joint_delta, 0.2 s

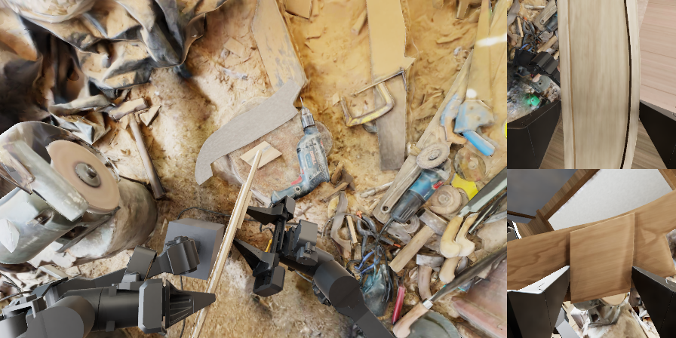R joints 51 32 16 35 -21 43, 119 48 352, 28 91 32, 83 -6 -56, 61. L joints -62 23 76 -70 16 -100, 4 86 412, 20 -94 -27, 30 -21 93, 76. Camera 161 37 903, 12 2 -99, 18 -98 0

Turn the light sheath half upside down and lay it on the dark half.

R499501500502498499521 L500500500500500500487
